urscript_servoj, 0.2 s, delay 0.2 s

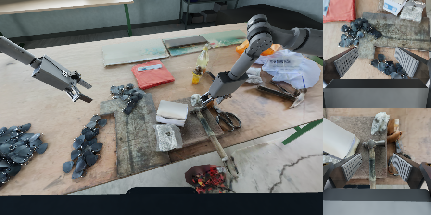R joints -20 52 34 -110 71 90 65, 481 -227 143, 24 6 -97, 26 -97 0, 65. L joints 36 41 -57 -106 -90 76 13, 501 312 187, 17 -47 -87, -95 -32 -1, 78. Torso joints 51. Base. Head 0 50. Camera 61 0 621, 64 0 -77, -1 -100 0
servoj([-0.3557, 0.9154, 0.5872, -1.9262, 1.2419, 1.5712, 1.1292]) # right
rq_move(48) # right
servoj([0.6349, 0.7206, -0.9866, -1.8483, -1.5666, 1.3230, 0.2192]) # left
rq_move(7) # left
set_torso([0.051])
set_base([0.000, 0.000, 0.0000])
set_head([-0.0002, 0.8742])

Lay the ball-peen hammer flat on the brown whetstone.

servoj([-0.3329, 0.8369, 0.6191, -1.9566, 1.3035, 1.5831, 1.1022]) # right
rq_move(0) # right
rq_move(1) # left
set_base([0.000, 0.000, -0.0013])
set_head([-0.0001, 0.8722])
